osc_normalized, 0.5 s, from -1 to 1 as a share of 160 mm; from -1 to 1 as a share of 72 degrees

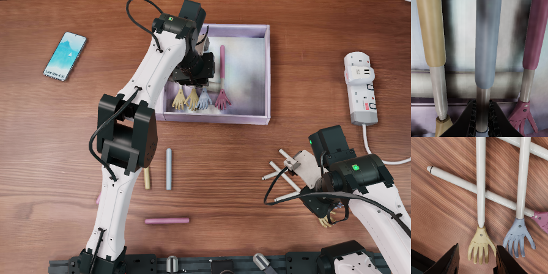R 154 -215 89, 1 -1 -100, 66 -75 2, 26. L 465 32 40, -3 -30 -95, -5 -95 30, 8. Camera 40 30 906, 30 0 -95, -2 -100 -1

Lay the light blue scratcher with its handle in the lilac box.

[-0.003, -0.003, 0.003, 0.000, 0.000, 0.000, 0.43, 0.001, 0.000, 0.003, -0.002, -0.001, 0.000, 1.00]
